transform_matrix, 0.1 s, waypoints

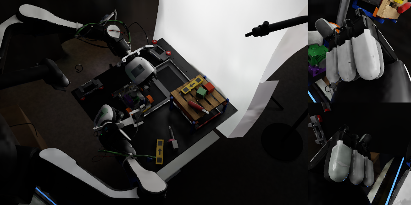R 266 -64 53, 2 -10 -99, -11 -99 10, 63, tips 35 114 72, 37 27 79, 23 74 6, 39 72 -7, 54 70 -20. L 480 51 60, -13 5 -99, -7 -100 -4, 37, tips 35 -105 75, 36 -42 78, 19 -74 13, 34 -73 -1, 48 -73 -14. Camera 27 -540 1142, 33 39 -86, 76 -65 0
right matrix: 0.994 -0.109 0.024 0.266 -0.106 -0.989 -0.102 -0.064 0.035 0.099 -0.995 0.053; gripper: 0.063; thumb: 0.035 0.114 0.072; index: 0.037 0.027 0.079; middle: 0.023 0.074 0.006; ring: 0.039 0.072 -0.007; little: 0.054 0.070 -0.020
left matrix: 0.989 -0.071 -0.127 0.480 -0.065 -0.997 0.050 0.051 -0.130 -0.042 -0.991 0.060; gripper: 0.037; thumb: 0.035 -0.105 0.075; index: 0.036 -0.042 0.078; middle: 0.019 -0.074 0.013; ring: 0.034 -0.073 -0.001; little: 0.048 -0.073 -0.014

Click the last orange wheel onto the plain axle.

right matrix: 0.896 -0.413 -0.164 0.251 -0.405 -0.911 0.080 -0.113 -0.183 -0.006 -0.983 0.053; gripper: 0.060; thumb: 0.034 0.115 0.072; index: 0.036 0.026 0.079
left matrix: 0.989 -0.072 -0.128 0.480 -0.064 -0.996 0.061 0.051 -0.132 -0.053 -0.990 0.061; gripper: 0.042; thumb: 0.035 -0.104 0.075; index: 0.036 -0.043 0.078
